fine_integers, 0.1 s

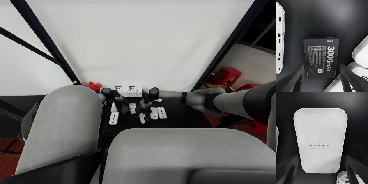R 380 21 17, 1 1 -100, -28 96 0, 71. L 439 195 22, 1 1 -100, -52 85 0, 56. Base. Camera 62 62 608, 70 0 -72, 0 -100 0
37989,2060,1701,-4465,30952,65,7136,43928,19549,2205,-8531,30117,93,5560,0,0,0

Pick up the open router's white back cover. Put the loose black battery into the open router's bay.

37999,2053,1549,-4473,30962,52,7198,43990,19392,2114,-8528,30112,61,5690,-14,4,0
